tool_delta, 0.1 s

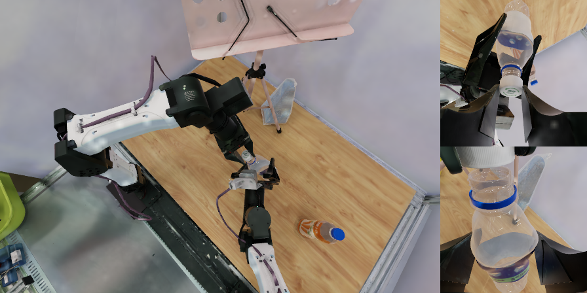R 133 579 153, 12 -6 99, 86 -49 -13, 69. L 74 490 149, 50 86 -13, 81 -40 43, 29. Camera 750, 0 94 33, 100 0 0

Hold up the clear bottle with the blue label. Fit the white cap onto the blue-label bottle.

R500500500500500500460 L499499509500501500471
